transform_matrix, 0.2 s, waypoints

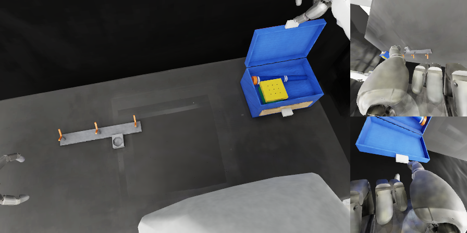R 677 -412 307, 20 6 -98, -88 44 -16, 42, tips -45 -69 200, -42 -121 199, -19 -77 100, 0 -79 94, 19 -84 81. L 380 433 178, 0 -42 -91, 98 16 -8, 91, tips -58 49 199, -58 155 198, -17 76 101, 2 78 95, 22 81 85. Camera 191 52 875, 38 -8 -92, -20 -98 0
right matrix: -0.425 -0.883 0.201 0.677 -0.894 0.444 0.059 -0.412 -0.141 -0.155 -0.978 0.307; gripper: 0.042; thumb: -0.045 -0.069 0.200; index: -0.042 -0.121 0.199; middle: -0.019 -0.077 0.100; ring: 0.000 -0.079 0.094; little: 0.019 -0.084 0.081
left matrix: -0.181 0.984 0.000 0.380 0.890 0.164 -0.425 0.433 -0.418 -0.076 -0.905 0.178; gripper: 0.091; thumb: -0.058 0.049 0.199; index: -0.058 0.155 0.198; middle: -0.017 0.076 0.101; ring: 0.002 0.078 0.095; little: 0.022 0.081 0.085

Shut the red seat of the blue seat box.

right matrix: -0.425 -0.882 0.205 0.677 -0.894 0.445 0.060 -0.412 -0.143 -0.157 -0.977 0.292; gripper: 0.041
left matrix: -0.181 0.984 0.001 0.380 0.892 0.164 -0.422 0.433 -0.415 -0.076 -0.907 0.178; gripper: 0.094; thumb: -0.058 0.050 0.199
